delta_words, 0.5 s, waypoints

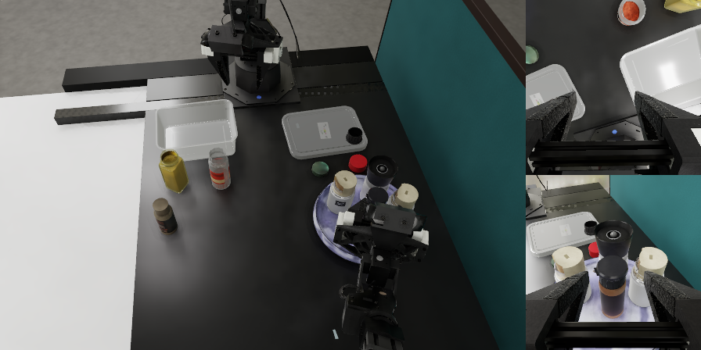R 220 659 408, 26 24 93, 96 -2 -26, 58. L -42 576 657, -3 97 -22, -98 2 21, 58. Camera 815, 0 81 59, 100 0 0

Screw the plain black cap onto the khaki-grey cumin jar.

R right 1 up 42 away 68 tipnear 11 ccw 1 tipleft 4 open 1 L right 11 up 11 tipnear 6 ccw 21 tipleft 6 open 1
